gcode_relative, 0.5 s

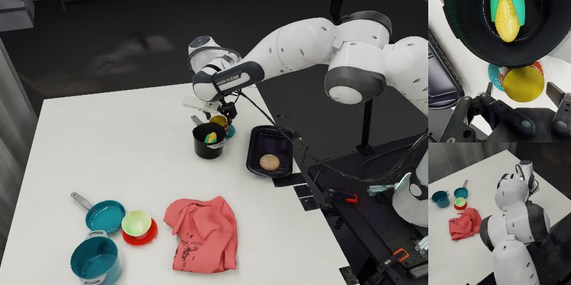R 419 -553 49, -20 -1 -98, 62 -77 -12, 88. Camera 786 352 866, -26 -68 -69, -93 36 0

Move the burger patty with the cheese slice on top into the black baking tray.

G91 G1 X-0.2 Y0.0 Z0.1 A-0.1 B-0.3 C0.2 S88.4
